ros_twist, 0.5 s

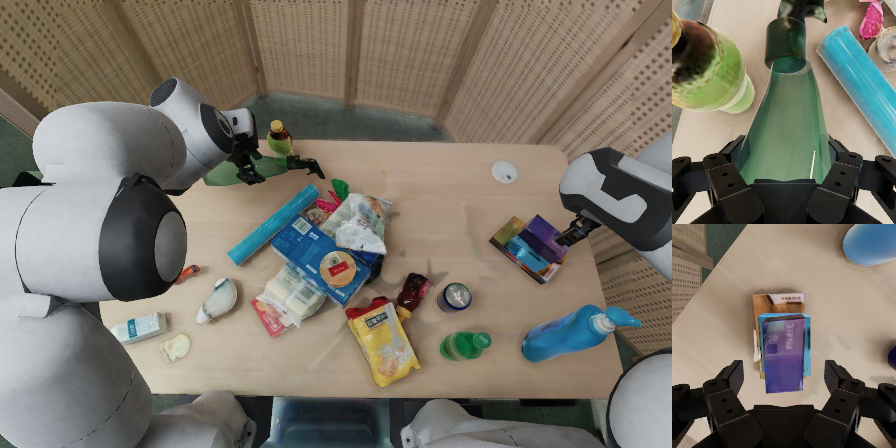R 419 -500 201, 0 -1 -100, -70 72 0, 72. L 611 211 83, 8 -35 -93, -97 -22 0, 63. Camera 119 -13 920, 37 2 -93, 4 -100 0

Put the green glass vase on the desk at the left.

right_twist: {linear: {x: 0.000, y: 0.000, z: 0.000}, angular: {x: 0.00, y: 0.00, z: 0.00}}
right_gripper: {position: 0.072}
left_twist: {linear: {x: -0.086, y: 0.097, z: 0.013}, angular: {x: 0.01, y: -0.01, z: 0.21}}
left_gripper: {position: 0.024}
